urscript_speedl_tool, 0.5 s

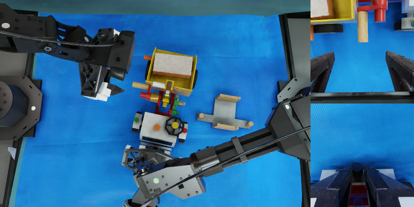R 5 631 1, 6 96 27, -98 0 22, 12. L -70 491 183, 50 86 -3, -22 9 -97, 62. Camera 657, 1 97 23, 100 -1 0

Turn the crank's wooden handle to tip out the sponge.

speedl(in_tool([0.000, 0.000, 0.000, 0.00, 0.00, 0.00]), a=5) # right
rq_move(255) # right
speedl(in_tool([-0.006, 0.006, 0.016, 0.00, -0.03, 0.00]), a=5) # left
rq_move(0) # left
